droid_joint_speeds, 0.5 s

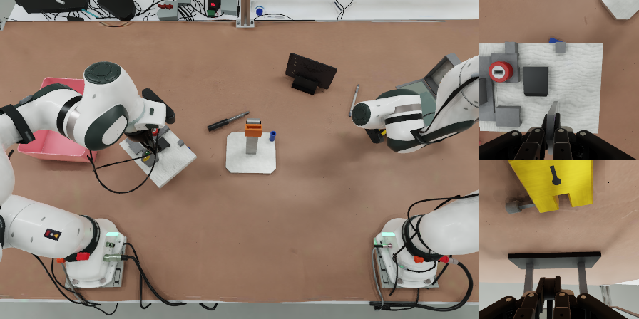R joints 11 12 3 -149 -83 124 -24, 436 -602 85, 29 -77 -57, 93 36 0, 15. L joints -18 -35 -24 -158 -16 122 17, 252 307 215, -5 1 -100, -70 -71 3, 8. Camera -96 30 1036, 36 0 -93, 0 -100 0

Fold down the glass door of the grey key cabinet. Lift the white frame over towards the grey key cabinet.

[0.00, 0.01, 0.00, 0.00, -0.01, 0.00, 0.01, 0.96, -0.26, -0.09, -0.08, 0.01, -0.08, -0.10, 0.10, 1.00]
